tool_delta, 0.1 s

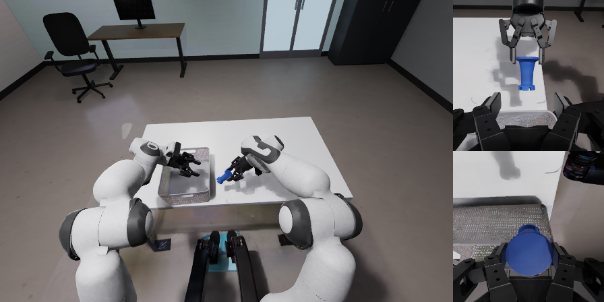R -9 891 697, -70 71 -1, 2 0 -100, 54. L -168 831 691, 83 55 2, 3 -1 -100, 66. Camera 1075, -2 71 70, 100 3 0

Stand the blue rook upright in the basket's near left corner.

R496498492500487500460 L502491518500511501501
